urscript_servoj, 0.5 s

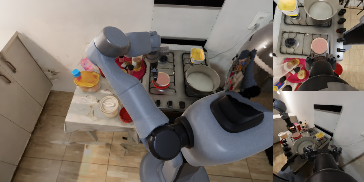R joints -142 47 111 122 54 -32 -49, 303 -458 383, 75 31 -59, 39 -92 1, 102. L joints 133 73 -76 -89 -58 24 49, 457 9 245, -6 -17 -98, -94 34 0, 57. Camera -106 342 1113, 49 -18 -85, -33 -94 0
servoj([-2.4817, 0.8223, 1.9328, 2.1245, 0.9338, -0.5527, -0.8548]) # right
rq_move(0) # right
servoj([2.3154, 1.2655, -1.3241, -1.5499, -1.0204, 0.4241, 0.8638]) # left
rq_move(113) # left

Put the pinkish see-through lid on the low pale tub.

servoj([2.3438, 1.2810, -1.3246, -1.5505, -1.0182, 0.4277, 0.8281]) # left
rq_move(0) # left
